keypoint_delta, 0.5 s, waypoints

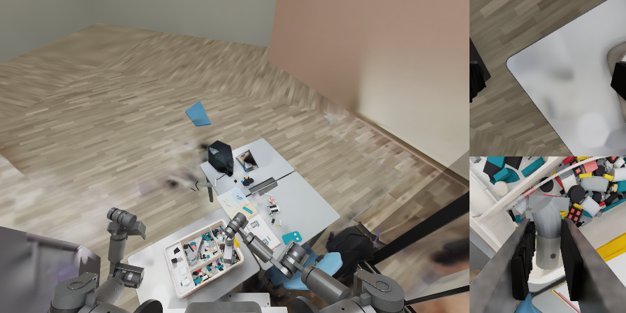R -23 1308 407, -1 100 0, 11 0 99, 18. L -563 1219 462, 0 100 1, 100 0 4, 96. Camera 1431, 0 75 66, 100 -1 0

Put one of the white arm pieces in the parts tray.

R504567509502501506501501495
